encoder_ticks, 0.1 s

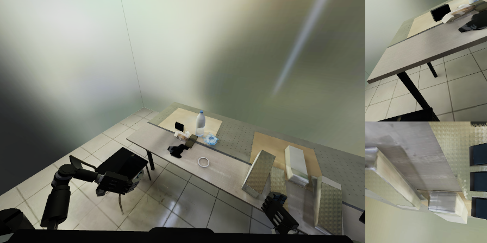R joints 71 -38 -141 -67 87 -56 -98, 284 -603 39, 6 -94 -34, -95 4 -30, 71, tips -114 -55 137, -126 -133 138, -103 -155 137, -78 -173 129. L joints -76 -67 -141 87 -69 -111 -2, 471 400 117, 90 27 -34, 28 -96 -2, 114, tips -111 42 144, -161 174 130, -136 197 129, -109 216 121. Torso joints 164. Base. Camera 38 0 904, 79 1 -61, 1 -100 1
2858,1613,440,1290,3042,1405,932,71,-114,-55,137,-126,-133,138,-103,-155,137,-78,-173,129,1189,1284,448,3040,1266,788,2024,114,-111,42,144,-161,174,130,-136,197,129,-109,216,121,164,0,0,2048

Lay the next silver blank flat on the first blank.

2858,1613,440,1290,3042,1405,932,72,-114,-56,137,-125,-132,138,-103,-154,137,-78,-173,129,1189,1284,448,3040,1266,788,2024,114,-112,41,144,-161,174,130,-136,197,129,-109,215,121,164,0,0,2048
